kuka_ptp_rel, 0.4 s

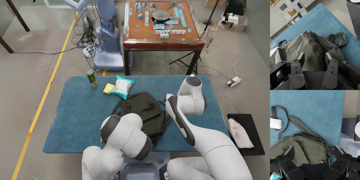R joints 1 -40 1 -153 0 113 45, 336 -243 315, 0 -1 -100, -100 -1 0, 85. L joints -81 27 51 -166 -129 96 162, 265 -27 54, 16 -90 -42, -82 11 -56, 46. Camera -80 41 1226, 54 -1 -84, -3 -100 0

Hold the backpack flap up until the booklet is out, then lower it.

L: PTP_REL {A1 0.09, A2 0.25, A3 -0.10, A4 0.14, A5 0.13, A6 -0.13, A7 -0.10}
L: GRIP(6.1)
